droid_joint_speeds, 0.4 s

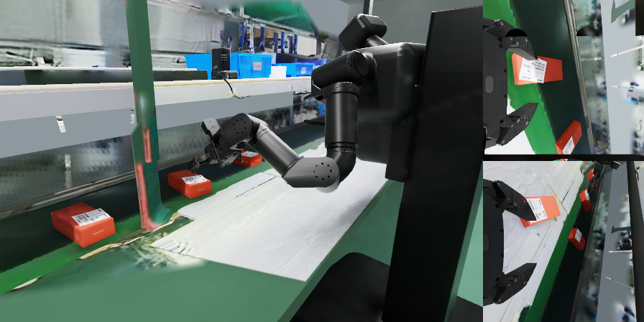R joints 41 -23 -27 -153 -12 50 47, 329 -230 105, 59 52 -61, 66 -75 -1, 108. L joints 16 24 34 -133 14 68 -30, 432 414 74, 75 -9 -65, -12 -99 1, 108. Camera -468 1031 433, 71 -64 -29, -67 -74 0

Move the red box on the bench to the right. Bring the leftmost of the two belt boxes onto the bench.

[0.00, -0.30, 0.30, 0.06, 0.09, -0.16, 0.09, 0.00, -0.21, 0.07, -0.07, 0.31, -0.05, -0.01, 0.08, 0.00]
